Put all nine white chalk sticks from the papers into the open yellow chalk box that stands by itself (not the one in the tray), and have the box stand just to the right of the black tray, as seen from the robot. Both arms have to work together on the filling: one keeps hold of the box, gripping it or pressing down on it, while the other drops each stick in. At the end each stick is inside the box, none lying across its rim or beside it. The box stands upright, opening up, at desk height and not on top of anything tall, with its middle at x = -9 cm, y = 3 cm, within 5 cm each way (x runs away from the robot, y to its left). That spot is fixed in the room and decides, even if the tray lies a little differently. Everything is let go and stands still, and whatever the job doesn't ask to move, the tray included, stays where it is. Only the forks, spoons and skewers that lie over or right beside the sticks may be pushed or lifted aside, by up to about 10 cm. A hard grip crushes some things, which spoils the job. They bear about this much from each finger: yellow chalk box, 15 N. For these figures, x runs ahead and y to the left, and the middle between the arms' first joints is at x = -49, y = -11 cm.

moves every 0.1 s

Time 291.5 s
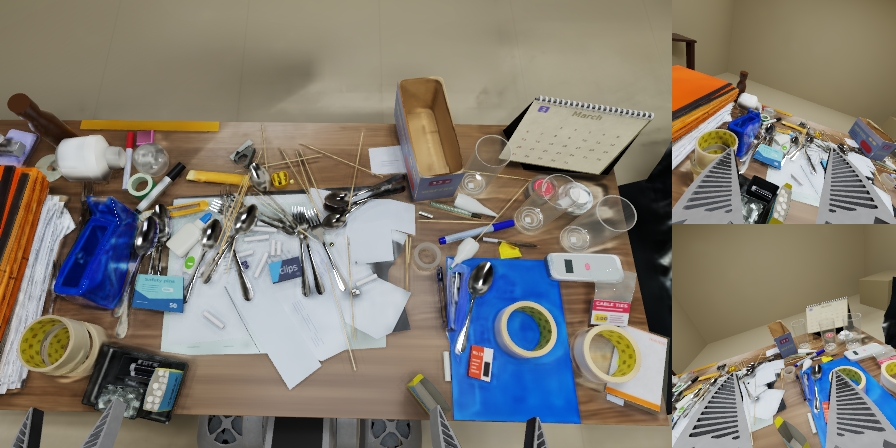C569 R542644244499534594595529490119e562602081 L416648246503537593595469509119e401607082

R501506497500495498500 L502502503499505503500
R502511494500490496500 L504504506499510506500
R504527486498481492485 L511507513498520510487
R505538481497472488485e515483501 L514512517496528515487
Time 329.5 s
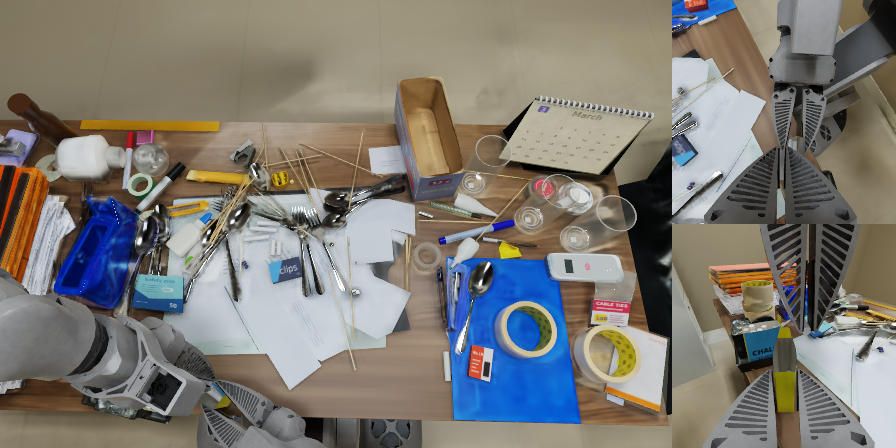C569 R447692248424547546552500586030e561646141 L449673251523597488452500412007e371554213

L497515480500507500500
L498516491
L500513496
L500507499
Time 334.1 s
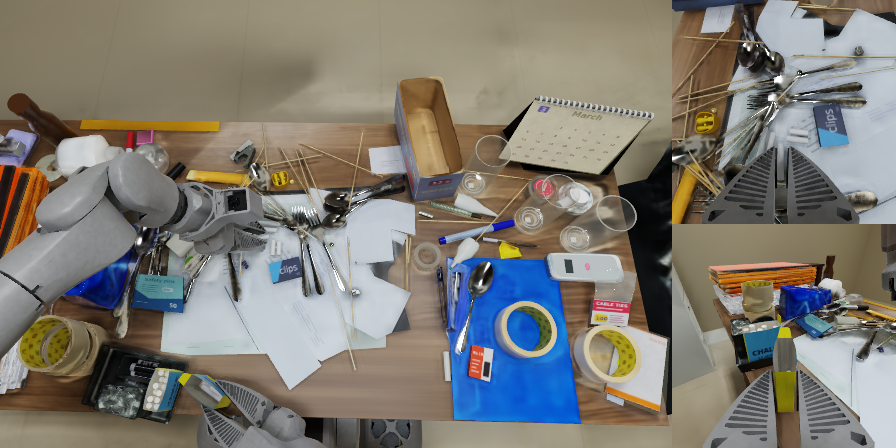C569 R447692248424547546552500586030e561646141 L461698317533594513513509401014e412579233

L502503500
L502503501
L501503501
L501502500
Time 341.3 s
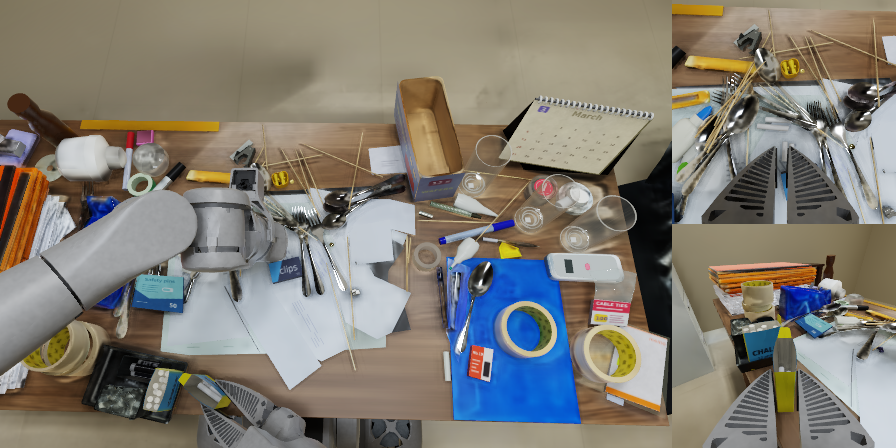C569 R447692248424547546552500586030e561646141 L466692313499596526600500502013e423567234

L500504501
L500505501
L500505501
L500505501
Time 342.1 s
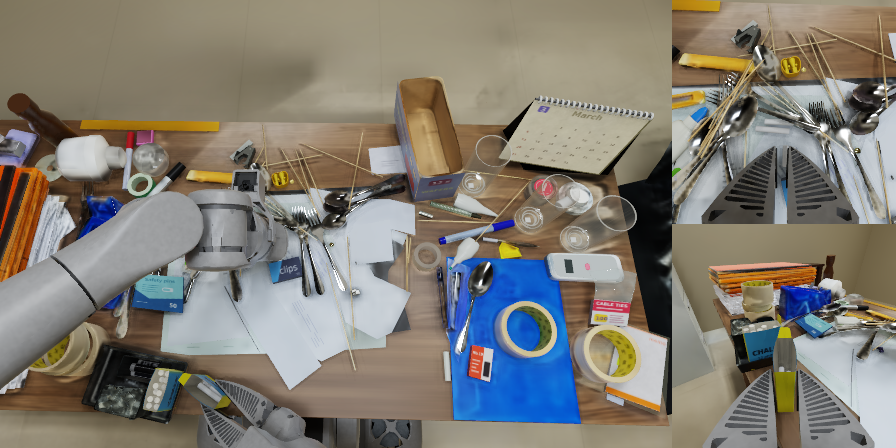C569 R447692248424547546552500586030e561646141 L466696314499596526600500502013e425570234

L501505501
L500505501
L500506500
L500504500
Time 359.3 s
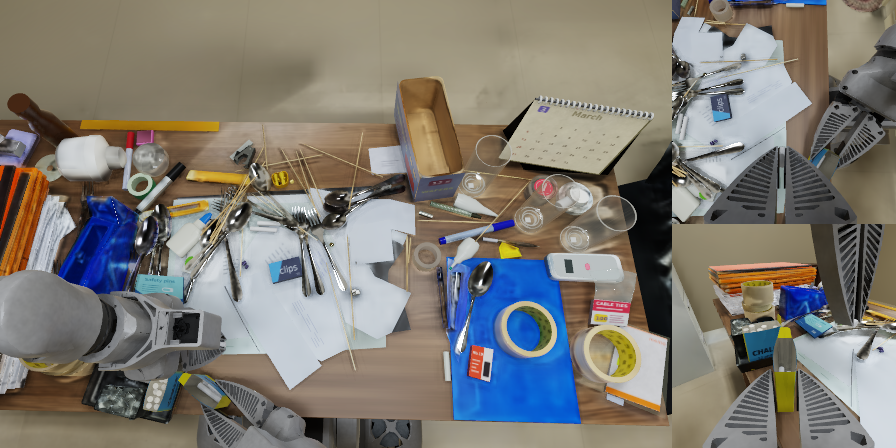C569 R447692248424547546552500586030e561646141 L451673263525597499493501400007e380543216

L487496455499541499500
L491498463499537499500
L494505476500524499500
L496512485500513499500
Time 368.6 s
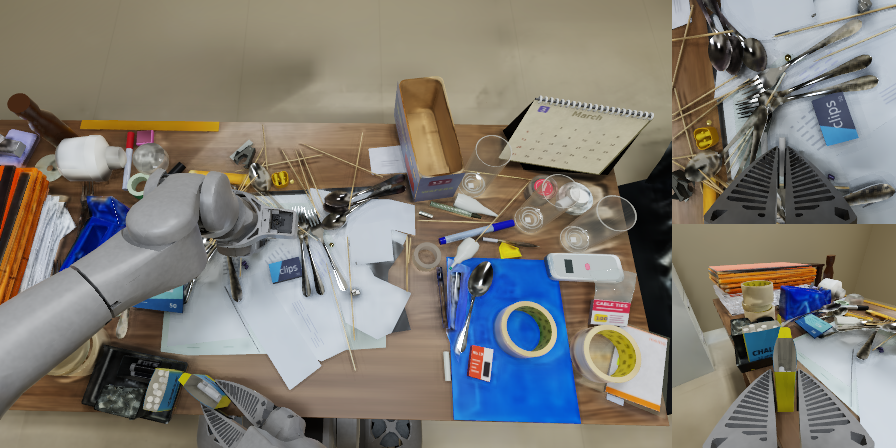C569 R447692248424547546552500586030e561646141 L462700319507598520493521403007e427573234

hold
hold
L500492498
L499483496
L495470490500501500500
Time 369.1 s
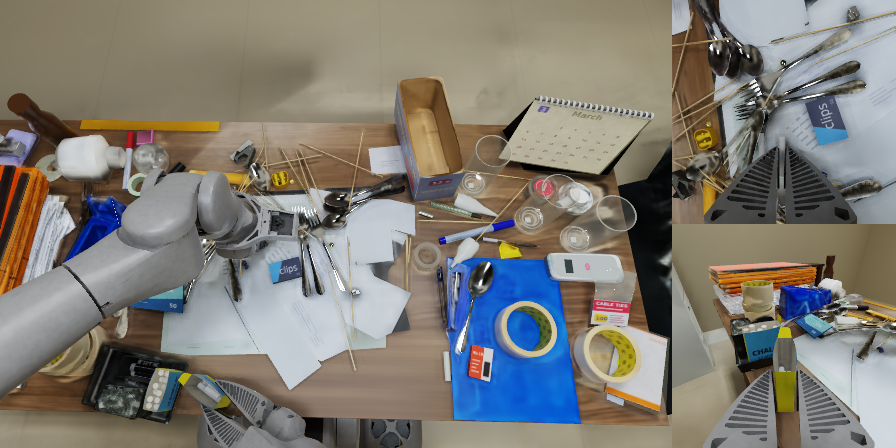C569 R447692248424547546552500586030e561646141 L463696316507598519492520402007e423569234

L492462484500502501500
L487464467499506501500
L484470452497510501500
L482473444496511502500
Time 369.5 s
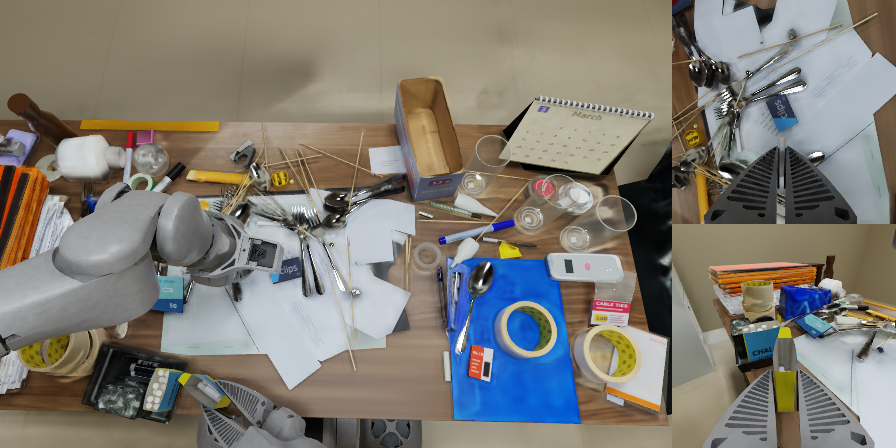C569 R447692248424547546552500586030e561646141 L459685298507599514480515403007e406556231

L483473443496511502500
L484473442496512501500e456479480
L484473443496512501500e458483478
L484478442496511502500
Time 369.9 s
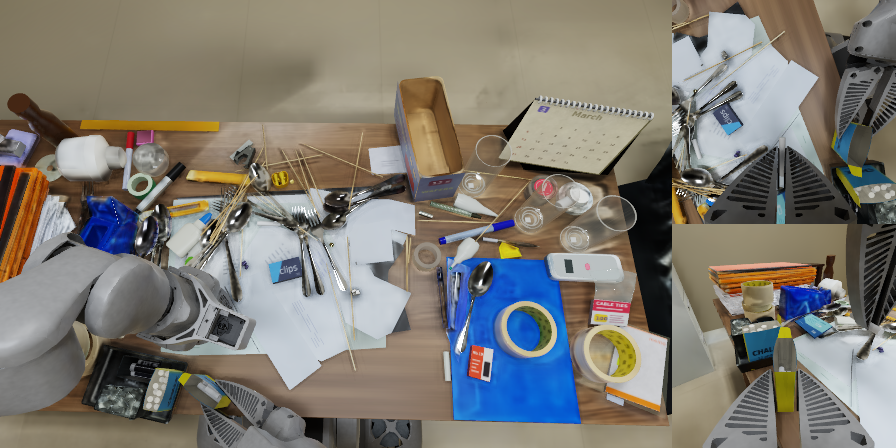C569 R447692248424547546552500586030e561646141 L452676272507600505463507407007e390547224

L484481443496511502500
L486488450497511501500
L489496457497510501500
L493507471498506501500
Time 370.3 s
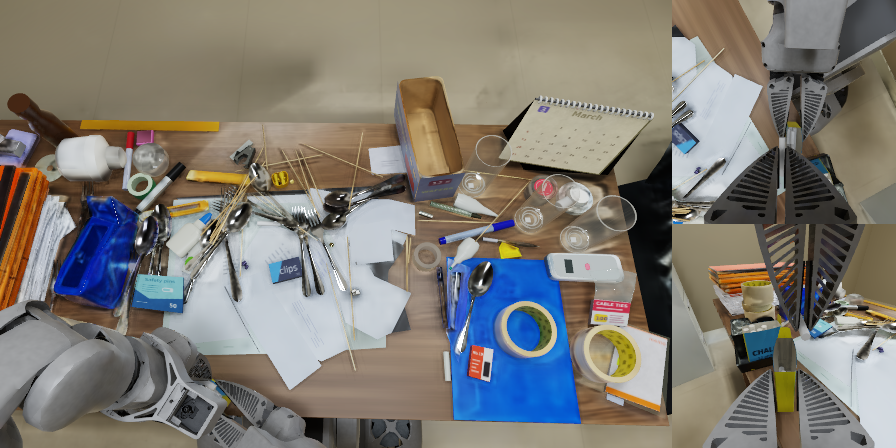C569 R447692248424547546552500586030e561646141 L447673252505600497450500413007e382543218

L496514483500504500500
L498515494
L499513499
L500508502
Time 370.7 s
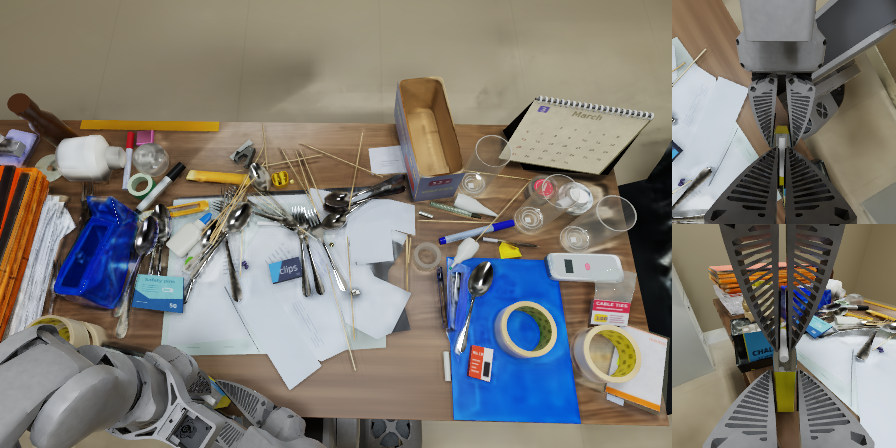C569 R447692248424547546552500586030e561646141 L446678248505600497448500415007e381545218

L500503503
L500500504
L500500504
L500500504
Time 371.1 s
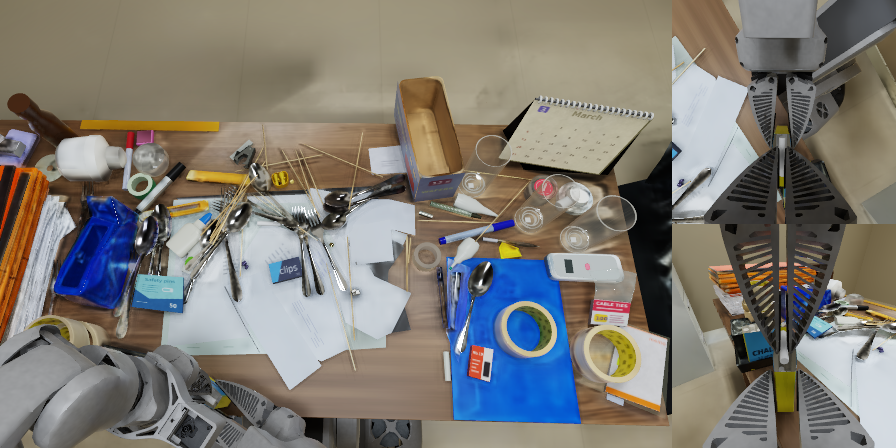C569 R447692248424547546552500586030e561646141 L446679248505600497448500415007e381545218

L500500503
hold
hold
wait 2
L500500500500500500507
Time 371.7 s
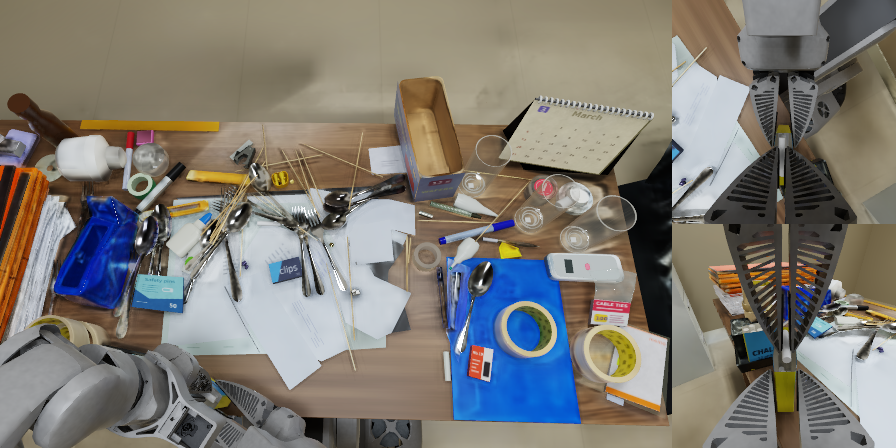C569 R447692248424547546552500586030e561646141 L446679249505600498448500415008e381545218

L500500500500500500507
L500500500500500500505
hold
hold
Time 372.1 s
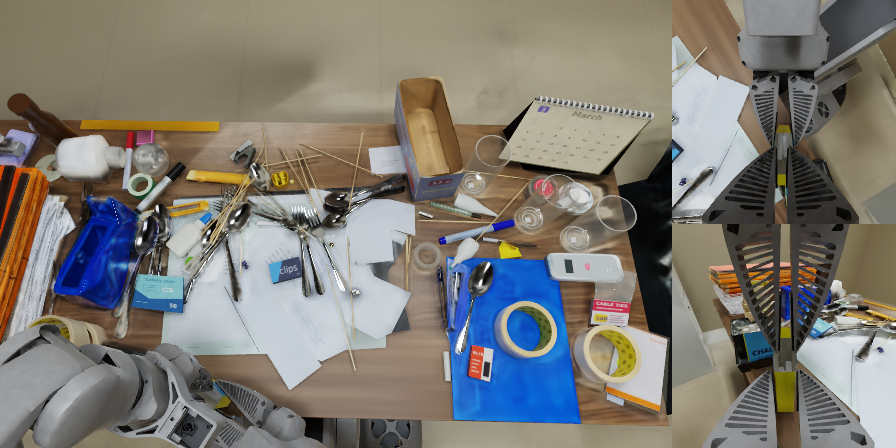C569 R447692248424547546552500586030e561646141 L446679249505600498448500415012e381545218

hold
L501498508
L502496516
L506497534502496499500
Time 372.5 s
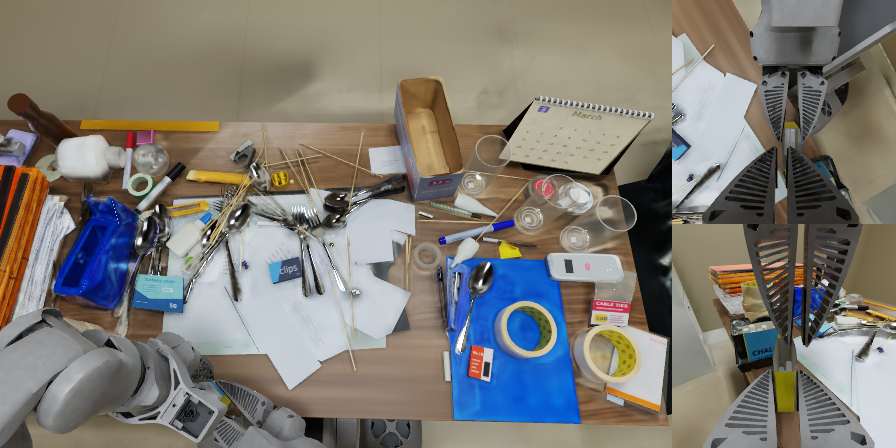C569 R447692248424547546552500586030e561646141 L447678255505600499449502414012e383546219

L509499550503492499500
L510505557505487497500
L511509560507484496500
L509512560507483496500
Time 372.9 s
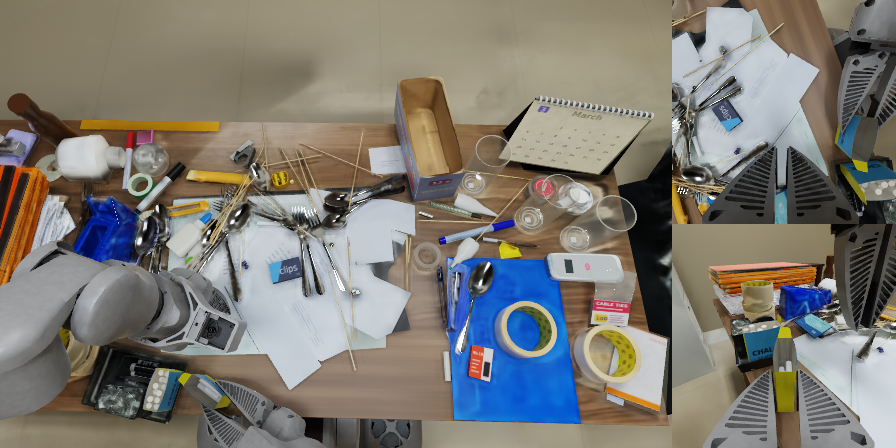C569 R447692248424547546552500586030e561646141 L451679280509599510466513407012e390550225

L510513560507483496500e516529515
L510513560506485497500e522530516
L507518558504488498500
L510516557502494499500
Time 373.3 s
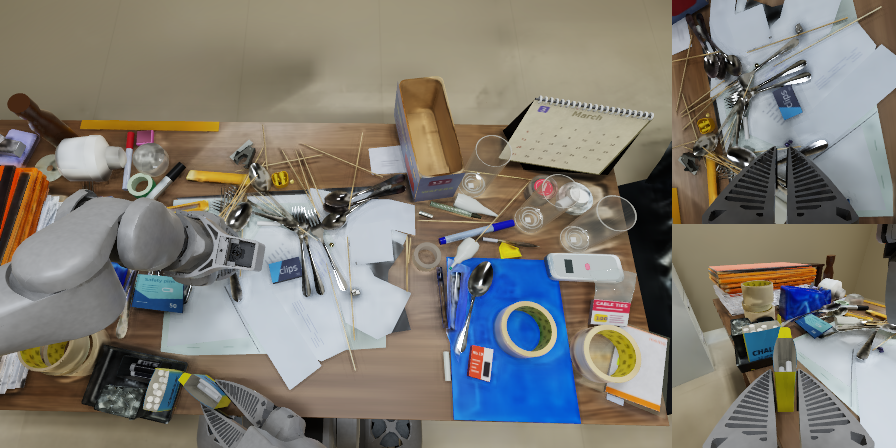C569 R447692248424547546552500586030e561646141 L455683306510597521485522404012e400560230

L512514555
L512519540
L512524526
L509522510
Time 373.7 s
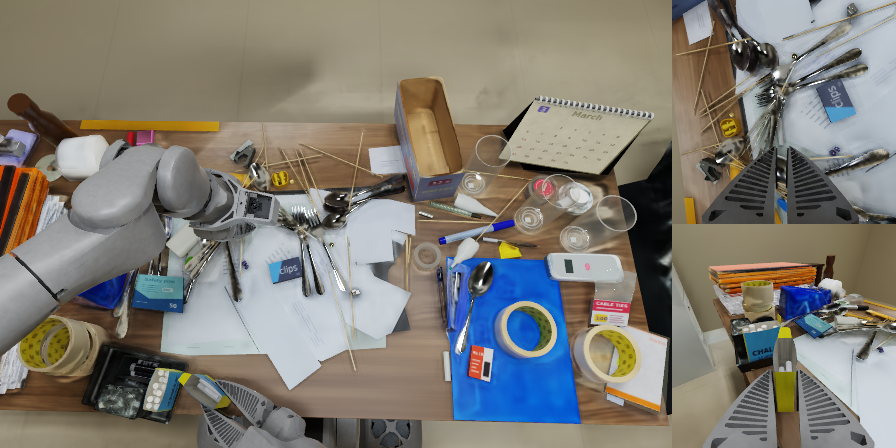C569 R447692248424547546552500586030e561646141 L458691323510597521486523404012e418569234

L507516501
L504508498
L502503498
hold
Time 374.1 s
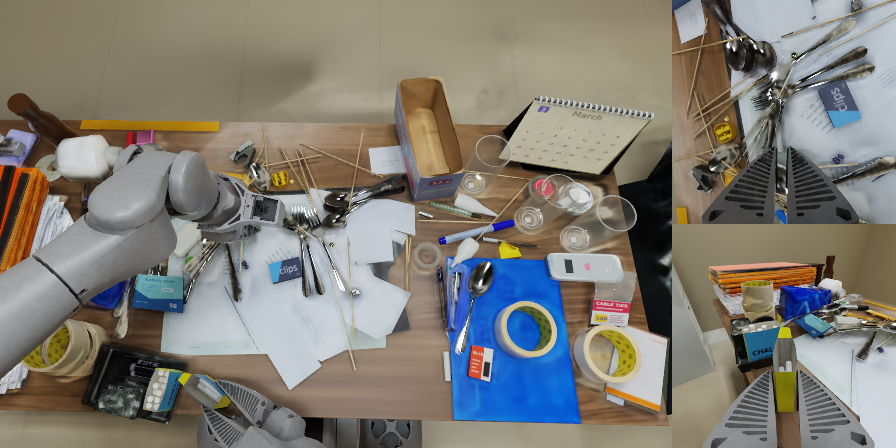C569 R447692248424547546552500586030e561646141 L459694323511597521485522404012e422572234

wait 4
L500502500
L500504501
L501505501
L502505501
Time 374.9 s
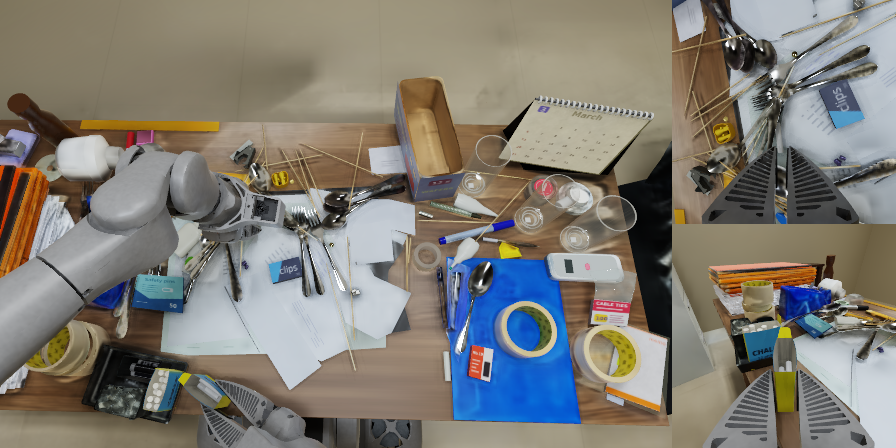C569 R447692248424547546552500586030e561646141 L459695323511597521485522404012e423574234

L502505500
L501505500
L501505501
L501505501
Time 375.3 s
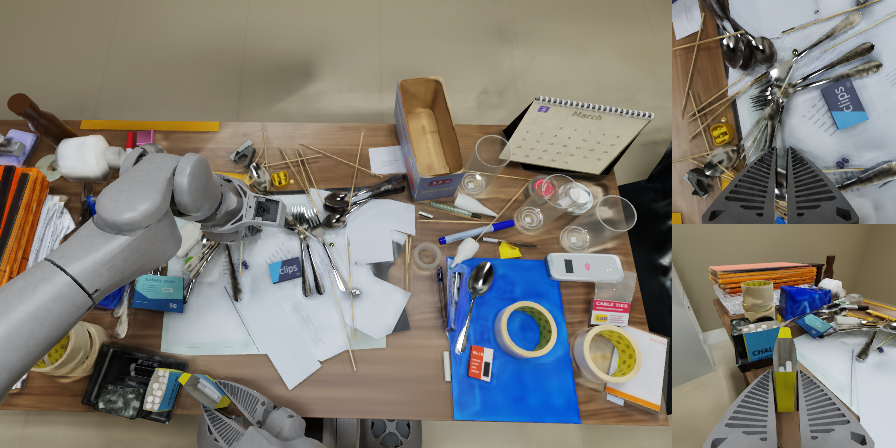C569 R447692248424547546552500586030e561646141 L460697323511597521485522404012e425575234

L502505501
L502505502
L502503501
L502503500
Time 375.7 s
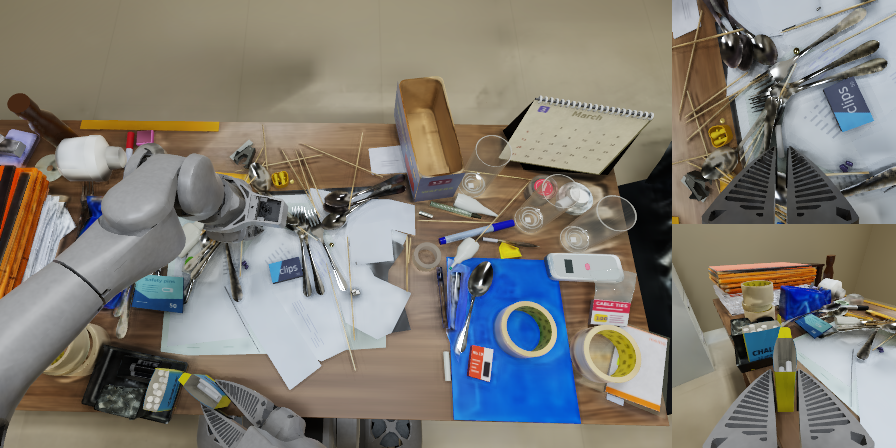C569 R447692248424547546552500586030e561646141 L460698324511597521485522404012e428577233

L501504501
L501504500
L501503499
L501503500
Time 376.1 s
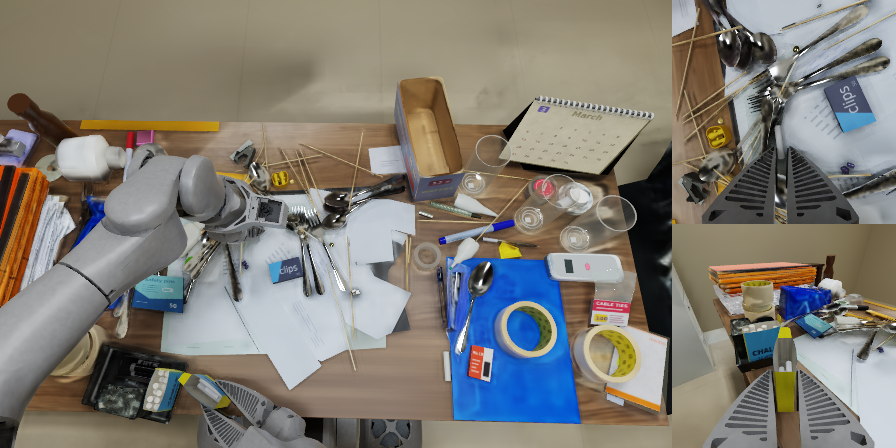C569 R447692248424547546552500586030e561646141 L460700324511597520485522404012e430578233

L501502501
hold
hold
hold
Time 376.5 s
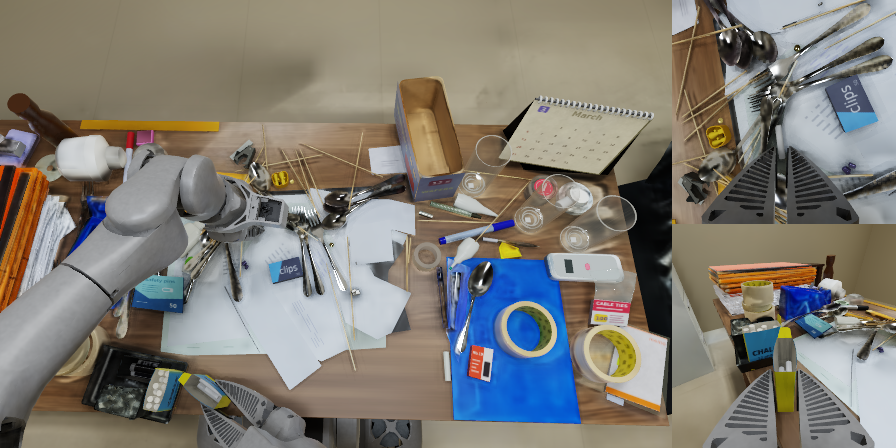C569 R447692248424547546552500586030e561646141 L460700324510597521486522404013e431579233

hold
L501500500500500500493
L501500500500500500493
hold
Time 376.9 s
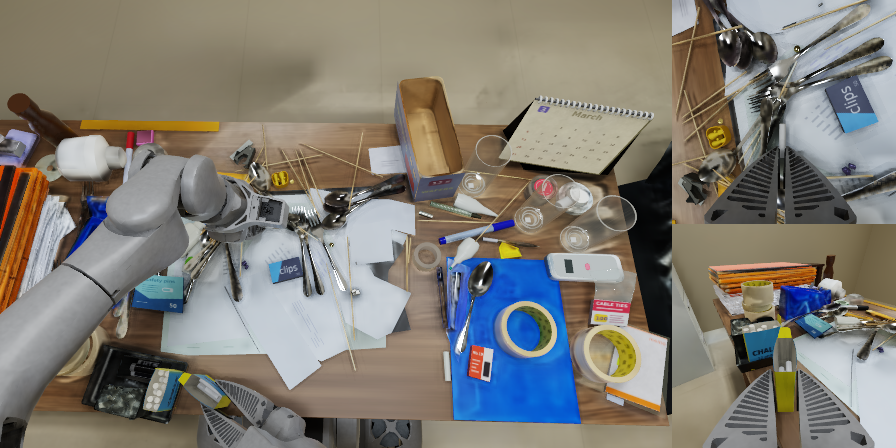C569 R447692248424547546552500586030e561646141 L460700324511597520485522404006e431579233

hold
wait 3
L500499497
L500498494
L499498494
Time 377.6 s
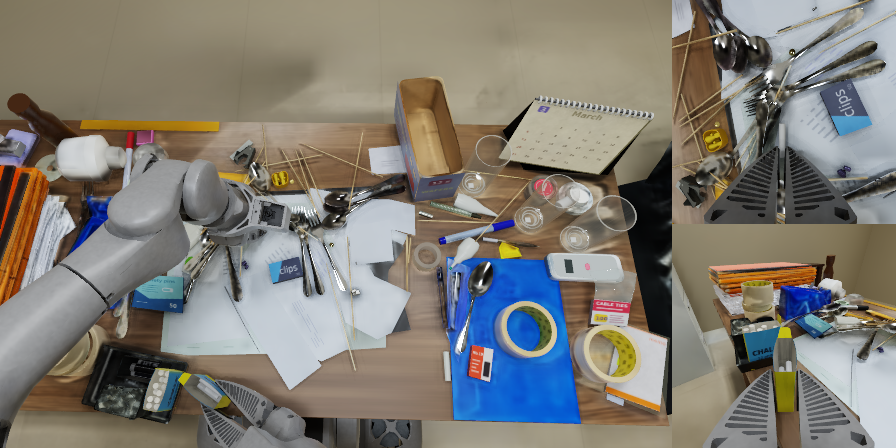C569 R447692248424547546552500586030e561646141 L461700323510597520485522404007e427577233

L498498496
L497490496
L496481496
L493469491500500500500
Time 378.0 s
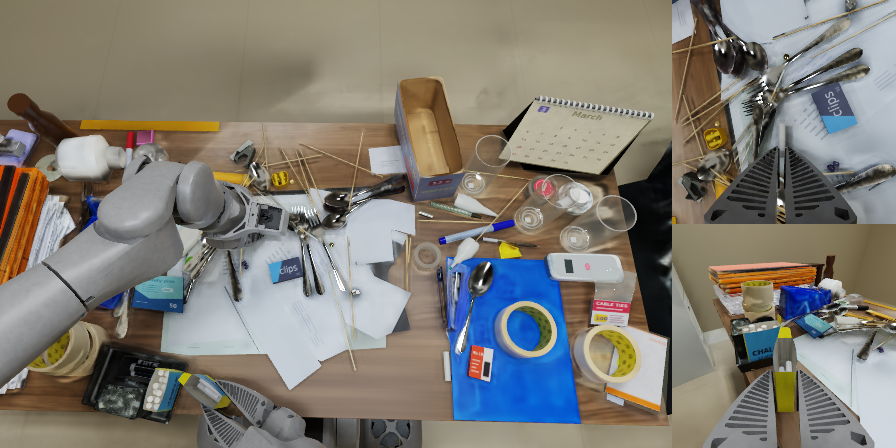C569 R447692248424547546552500586030e561646141 L460695319511597520484521404007e419572234

L491462484500501500500
L487465465498505501500
L483472449496508502500
L482475440494509502500
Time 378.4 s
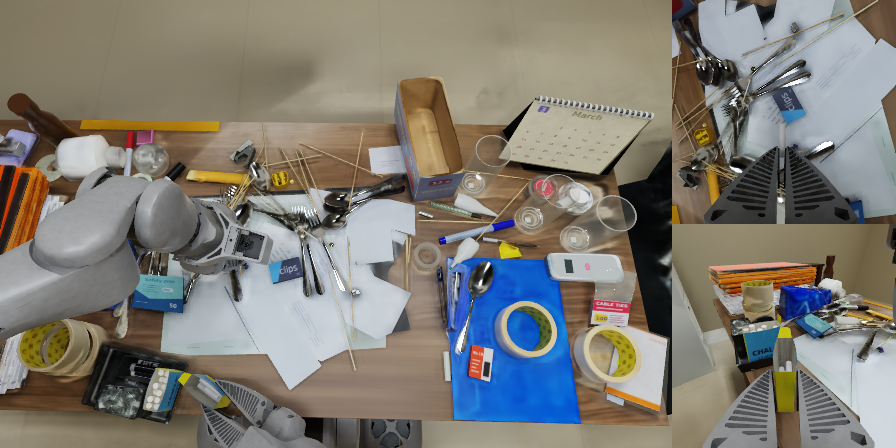C569 R447692248424547546552500586030e561646141 L456684303510598514474517405007e402560231

L482475439494509501500e452479480
L482475439495509501500e454482477
L481478438495509502500
L482479438495509502500
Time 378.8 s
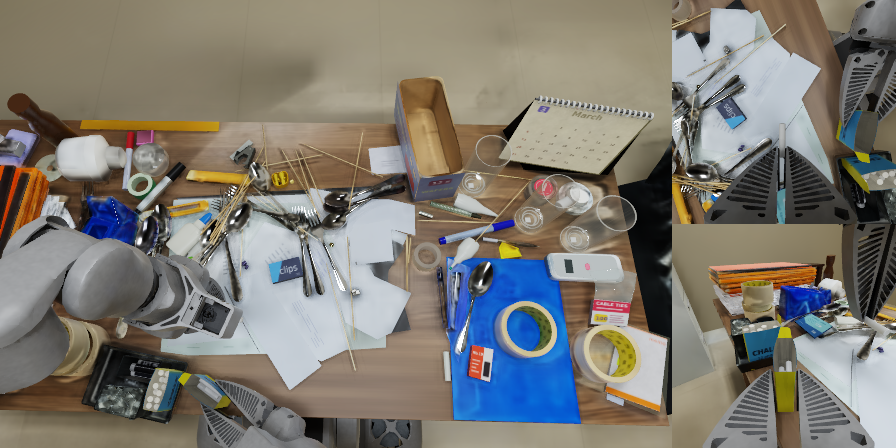C569 R447692248424547546552500586030e561646141 L449675276509600504460507408007e385552223

L483480440496510502500
L484489447496509501500
L487497453496507501500
L491507467497505501500
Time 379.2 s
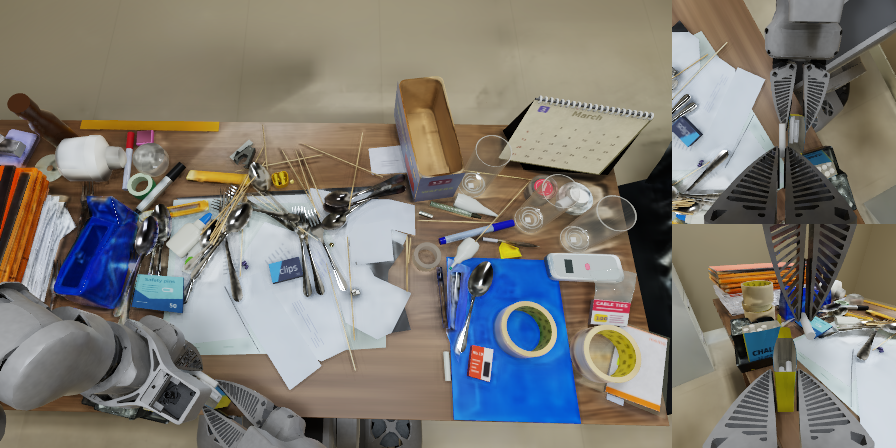C569 R447692248424547546552500586030e561646141 L443673255507600497450501414007e376549216

L494514479499503501500
L497516490
L499515496e504499503
L499508500e505496503
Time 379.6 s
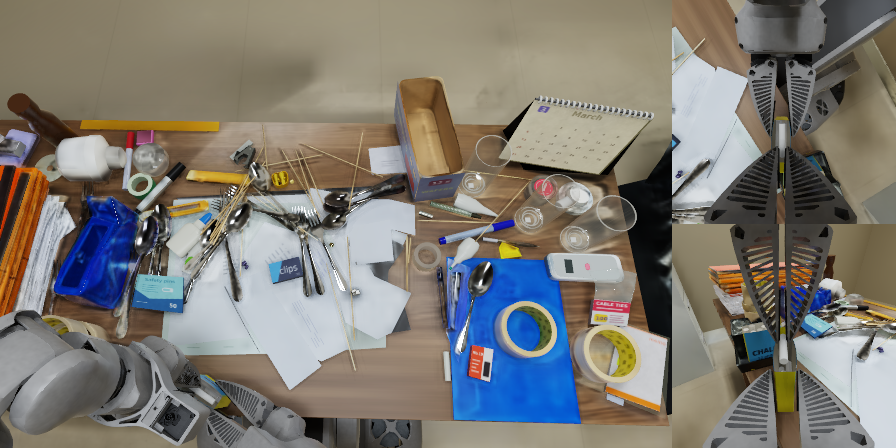C569 R447692248424547546552500586030e561646141 L442679251506600496448500415007e376550216

L501499502
L501498501
hold
hold
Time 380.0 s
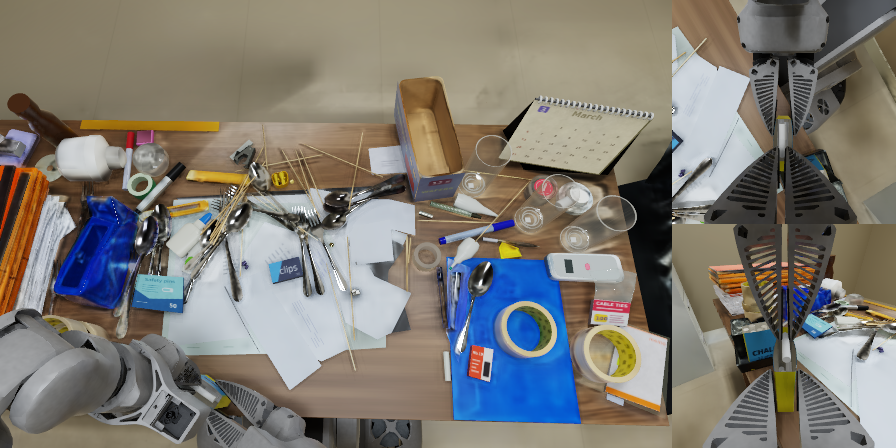C569 R447692248424547546552500586030e561646141 L442679251506600497448500415007e376549216

L501500499499500499511
L501500500500500499511
L499500500500499500507
hold
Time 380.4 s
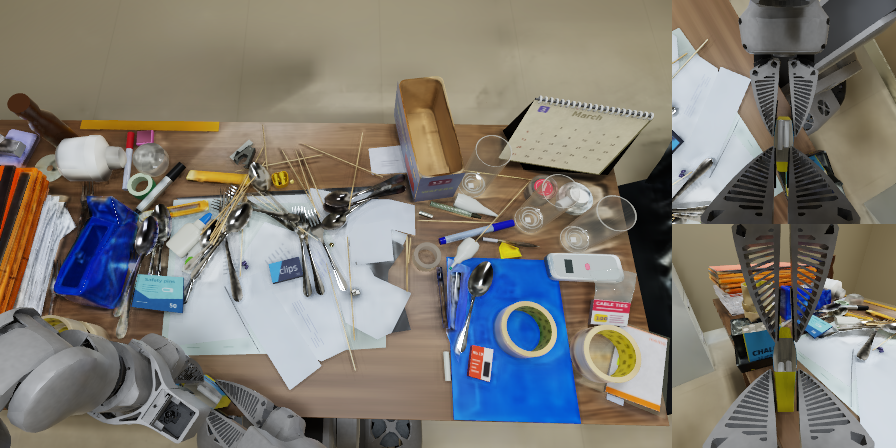C569 R447692248424547546552500586030e561646141 L442679251506600497448500415016e376549215

hold
hold
L498491501500500500506
L496482502500500500506
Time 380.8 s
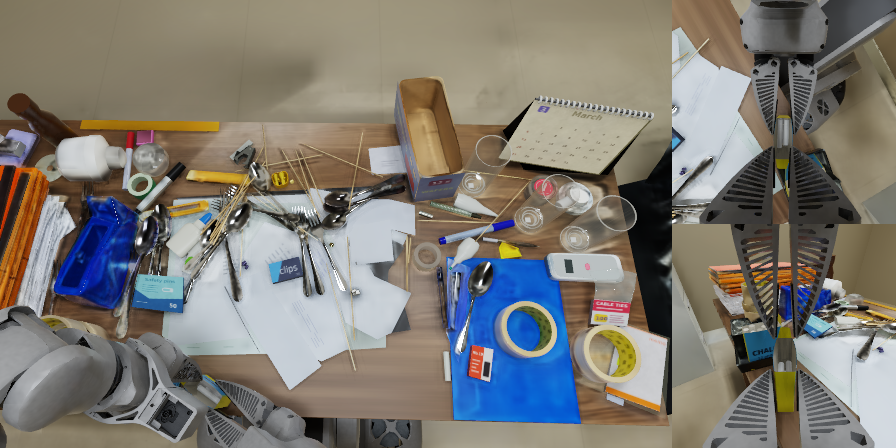C569 R447692248424547546552500586030e561646141 L441677251506600497448500414020e375548215

L493471505500500500516
L492463507500500500514
L494470507501500500506
L496481506e501482492
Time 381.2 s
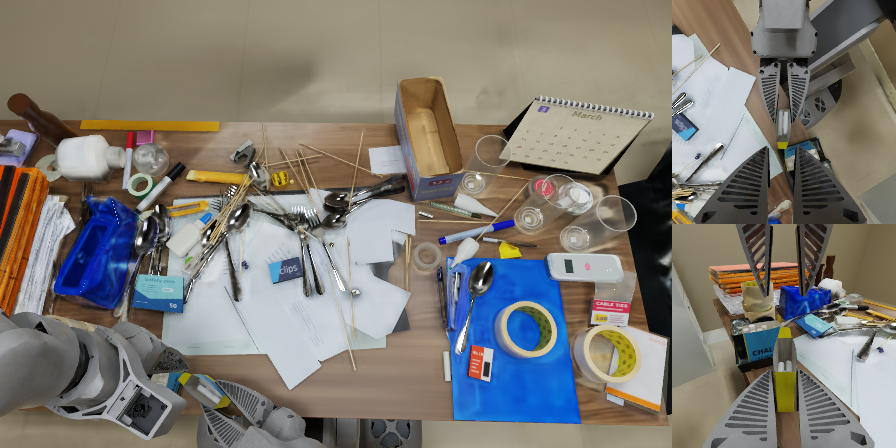C569 R447692248424547546552500586030e561646141 L438666253506600496448499414034e373543211

L498491502e503487496
L501493506
L501498503
L501499502
